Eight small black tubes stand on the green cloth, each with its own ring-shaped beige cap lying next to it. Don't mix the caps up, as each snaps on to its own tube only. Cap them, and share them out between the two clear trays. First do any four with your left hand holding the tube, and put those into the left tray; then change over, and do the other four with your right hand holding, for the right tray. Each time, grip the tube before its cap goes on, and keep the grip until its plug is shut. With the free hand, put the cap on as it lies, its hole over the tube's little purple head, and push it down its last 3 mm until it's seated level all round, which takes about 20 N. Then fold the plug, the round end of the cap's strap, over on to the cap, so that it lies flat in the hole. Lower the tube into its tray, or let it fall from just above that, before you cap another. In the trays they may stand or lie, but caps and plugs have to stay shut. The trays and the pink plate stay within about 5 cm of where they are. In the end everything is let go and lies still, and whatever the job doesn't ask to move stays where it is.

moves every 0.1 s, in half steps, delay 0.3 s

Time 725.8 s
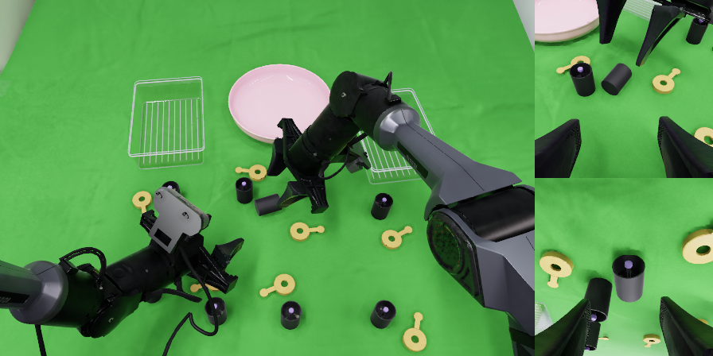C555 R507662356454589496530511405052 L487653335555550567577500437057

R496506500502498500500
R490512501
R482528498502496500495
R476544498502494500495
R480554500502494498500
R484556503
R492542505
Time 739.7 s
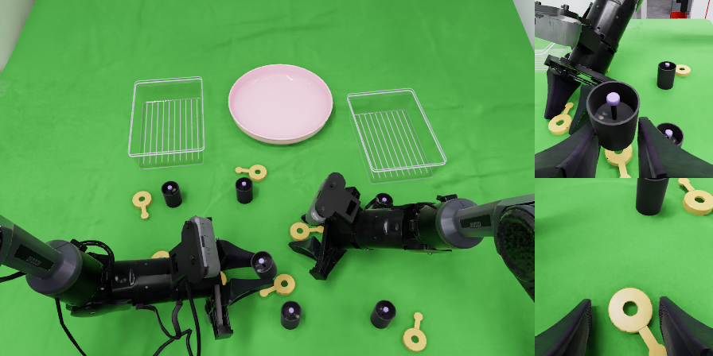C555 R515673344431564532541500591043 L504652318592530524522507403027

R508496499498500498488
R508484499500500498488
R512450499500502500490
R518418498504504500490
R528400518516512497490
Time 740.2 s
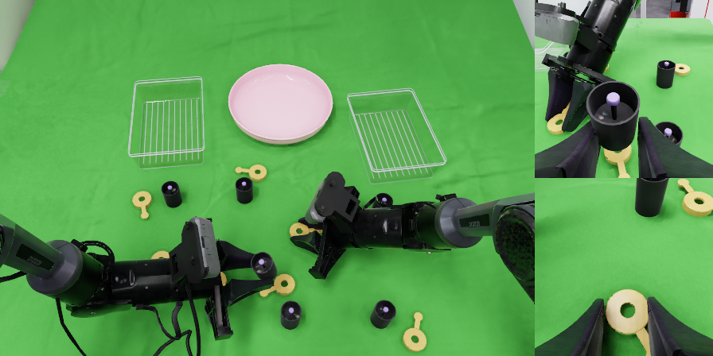C555 R515673344430564532541500591031 L504652318592530523522507403027

R535400537525516492490
R550416568538526478490
R564428591547534468490
R578440589544538456490
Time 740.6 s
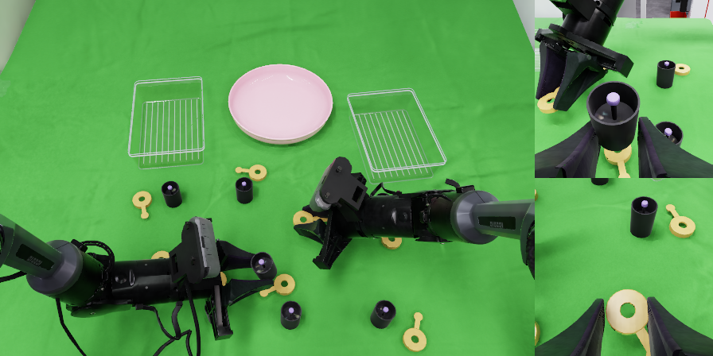C555 R517662345432564536543495590031 L504652318592530523522507403027

R585446579537538448490
R580458545519530446490
R574470515503524445490
R553478491492516459490
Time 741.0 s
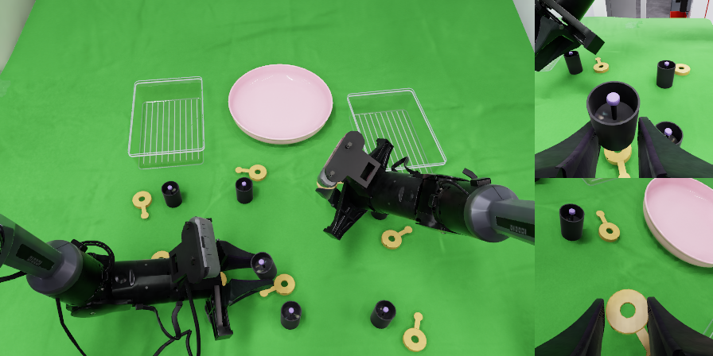C555 R528653358453564560554467578031 L504652318592530523522507403027

R528484477487504471490
R508484479489496487490
R498488458479492486490
R469488426465478491490
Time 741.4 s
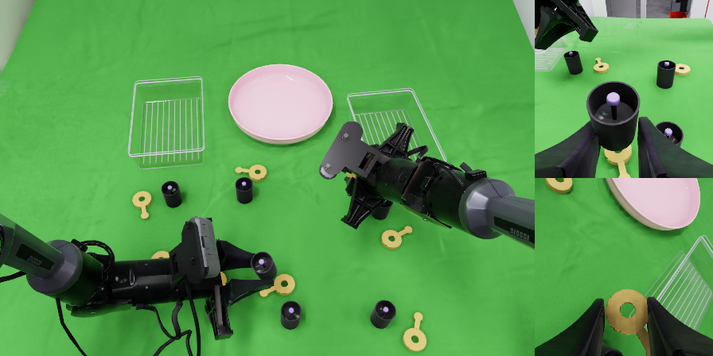C555 R539651360481573565550450571031 L504652318592530523522507403027

R449486400455468494490
R417474383457450508490
R396462377458444520490
R385444382467438531490
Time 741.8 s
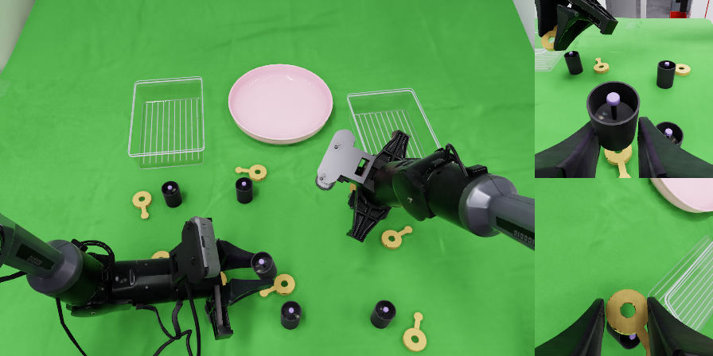C555 R539652353484583554543456579031 L504652318592530523522507403027

R381430388475436538490
R387424404486440543490
R392424413492446543490
R410444438497462534490
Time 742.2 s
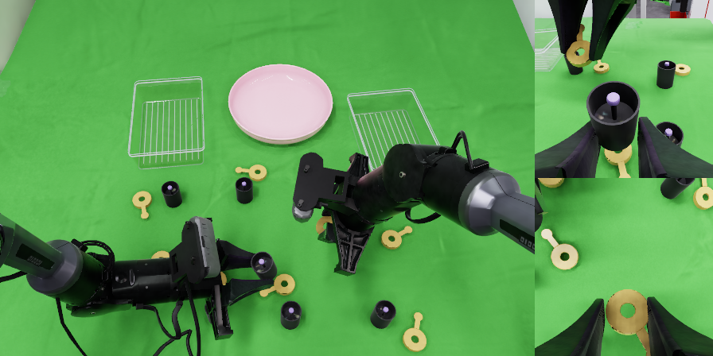C555 R522649331463591520516485598031 L504652318592530523522507403027

R426466457500474526490
R450484476501486516490
R466496483501492510490 L502496500
R483502491 L502496500
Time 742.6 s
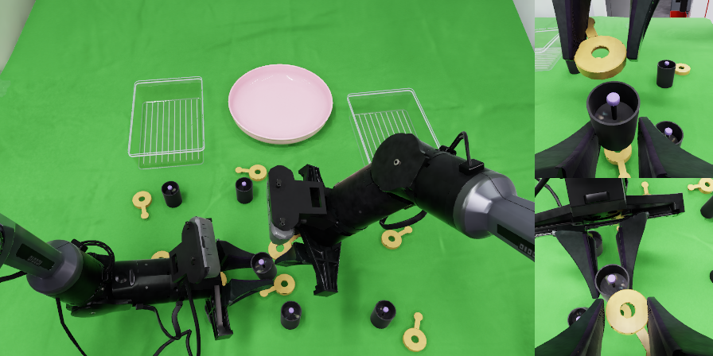C555 R505640319442582503492491599031 L504652318592530523522507403027

R494500497
hold
hold
hold
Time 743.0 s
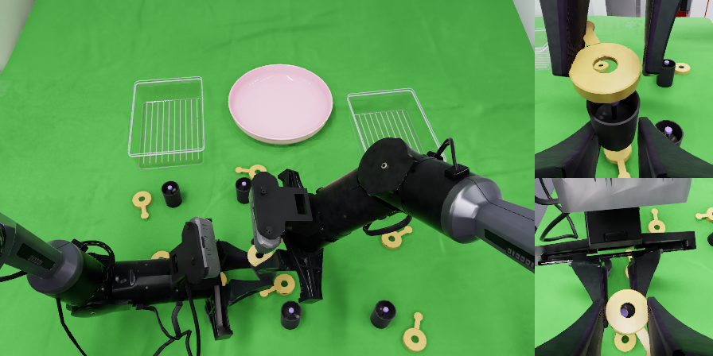C555 R500639316438578500487490599031 L504653318592530523522507403027

R500508498
R498514496
R500522498
R500526500
R502524502
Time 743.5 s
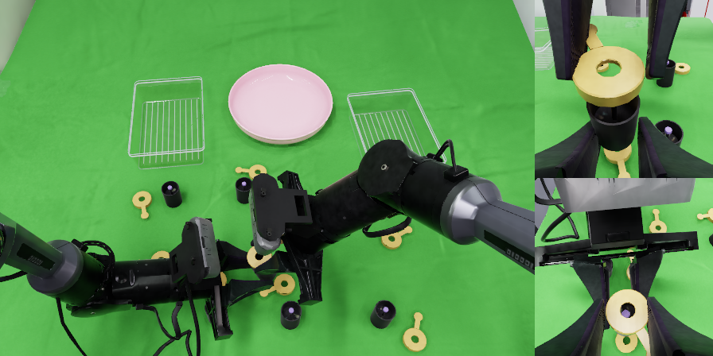C555 R499640316437578500487490599031 L504653318592530523522507403027

R502518502
R514536497497498494490 L502484504502500496490
R526558494495498486490 L506470503505500491490
R537574487490498481490 L511456505509500487490
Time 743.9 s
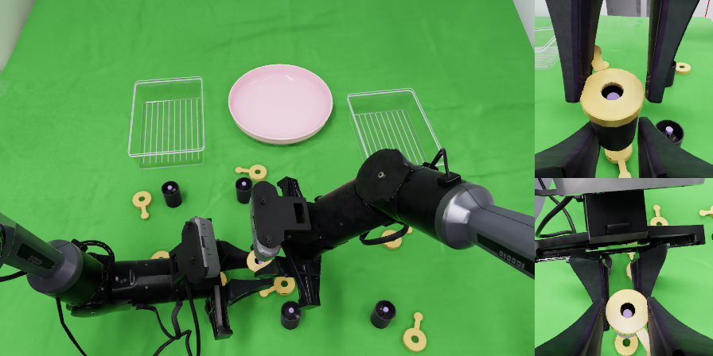C555 R499643316437578501487489599031 L504653318592531524523507403027

R544586480488496477490 L515442507510502481490
R540578478488496479490 L515442507510502481490
R538566480490496481490 L513442507510502479490
R537566483490496483490 L513440507510502479490
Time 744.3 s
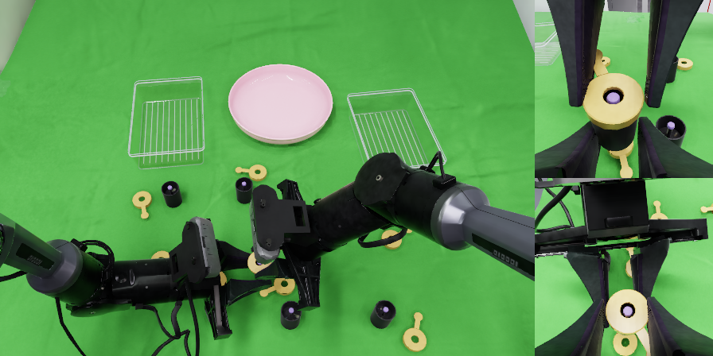C555 R499645317438578501487489598031 L503654318592532524523507403027

R537564483490496483490 L515440507510502479490
R525540486493498489490 L512454503507502483490
R511516491495498494490 L508468501505502488490
R503500494498498500490 L506482499501500492490
R495484494500500504490 L504492496499500494490
R498488496500500502527 L504490498
R500492496500500500527 L504492498
R500494496500500500525 L502500496
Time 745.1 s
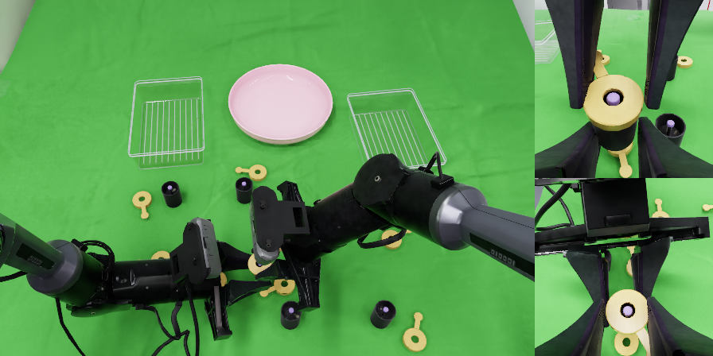C555 R500646317438578500487489599031 L503654318591533524523507403027

R500492496500500500510 L497514494
R506490499 L497518494497500506490
R512490503 L495520494497500506490
R529490511 L495520494497502506490
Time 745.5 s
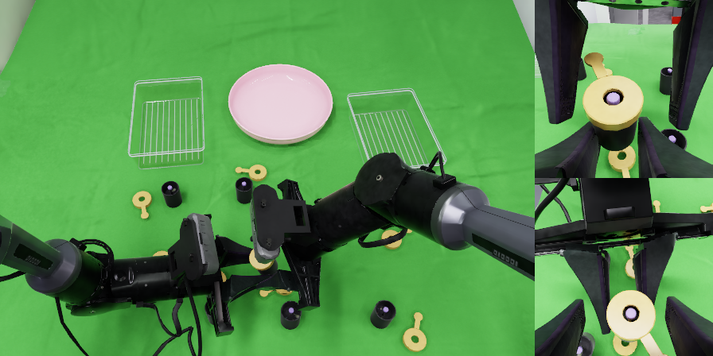C555 R499645317438578501487489599062 L504650319593527525523508403027

R544490516 L497518494497502506490
R552496523500498500484 L497516494497500506490
R554502523502496500484 L497514494
R548506520502496500473 L497510494
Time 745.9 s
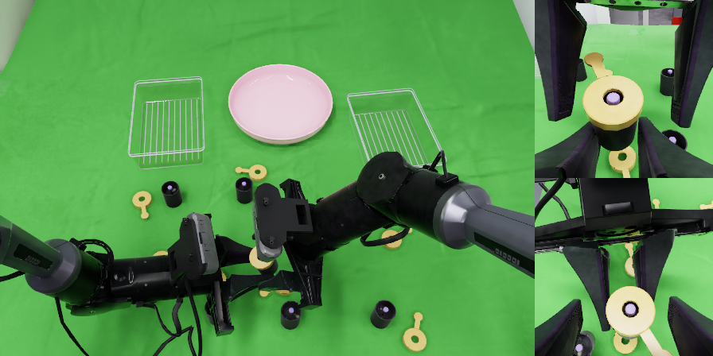C555 R501645318438578501488490599064 L504650319593527525523508403027

R540510518500496500480 L500508496
R525510508498496500472 L500506496
R512504503498498500480 L500504496
R506498499498498500480 L500502496
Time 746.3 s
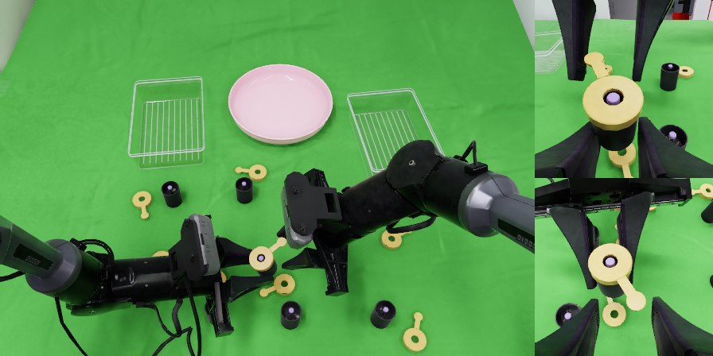C555 R509646322437578502488488599035 L504651319592529525523508403027

R504498500498498500489
R502498500
R504496500
R502496502
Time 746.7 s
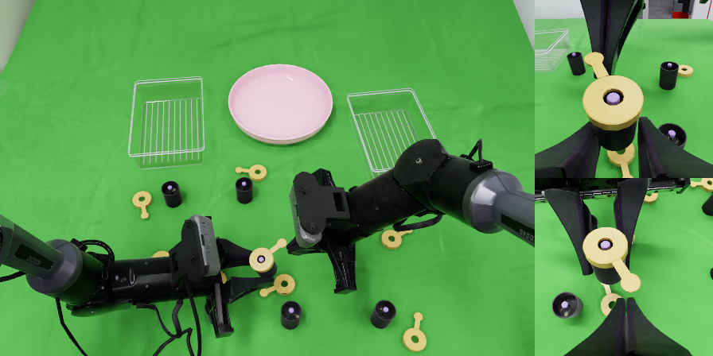C555 R511647322438578501487489599000 L504652318592530524523508403027

R502496502
hold
hold
hold
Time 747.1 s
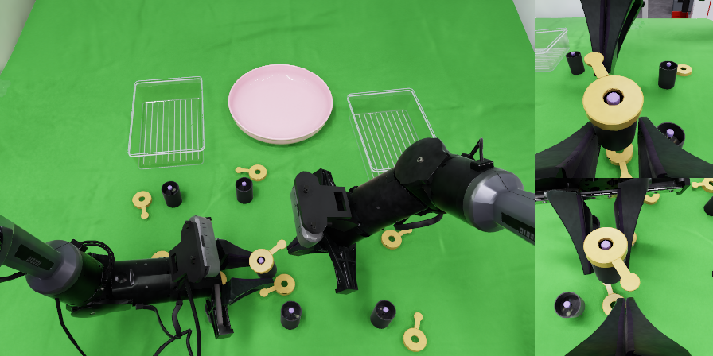C555 R511647322437578500487490599000 L504652318592530524523507403027

R496494500
R492490501
R488480497
R483470493
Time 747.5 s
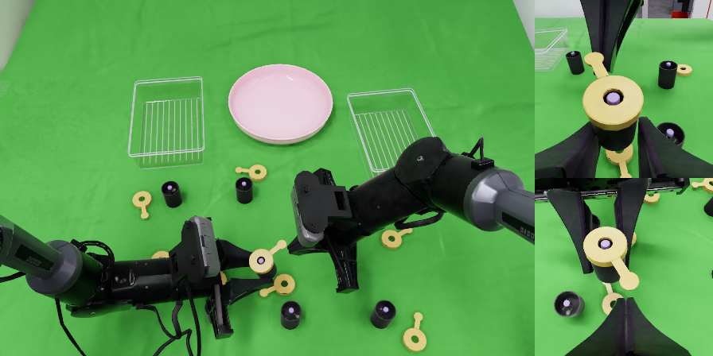C555 R511647322438578500486489598000 L504652318592530524523507403027

R479464488
R476460482
R472462480
R470466479
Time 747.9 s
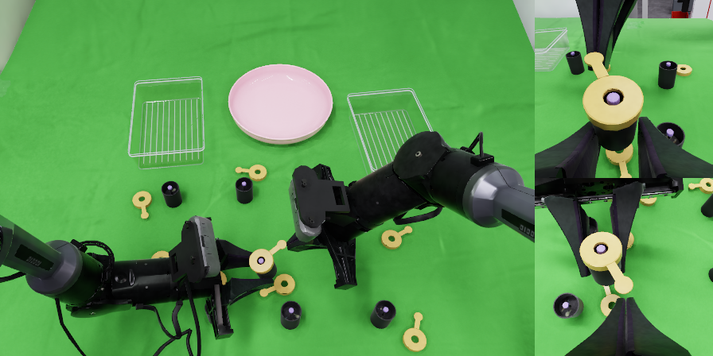C555 R511645323438578500487490599000 L504652318592530524523507403027

R466476477
R462482477
R460490482
R461496488504504502500
